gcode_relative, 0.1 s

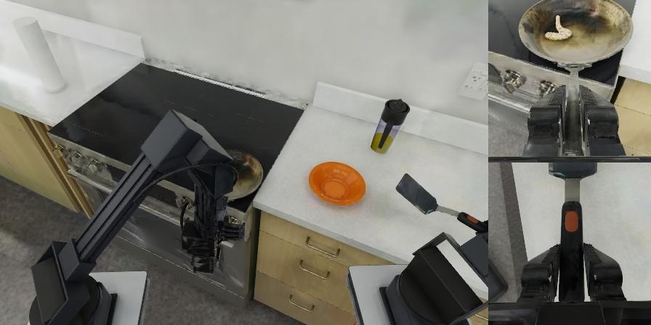R 203 -572 117, 48 56 -68, 76 -66 0, 27. L 306 64 63, 89 -11 -43, -12 -99 0, 15. Camera -199 24 795, 68 -3 -73, -3 -100 1

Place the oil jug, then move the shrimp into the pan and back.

T1 G91 G1 X0.0 Y0.0 Z0.0 A0.0 B0.0 C0.0 S0.0
T2 G91 G1 X0.0 Y0.0 Z0.0 A0.0 B0.0 C0.0 S0.0
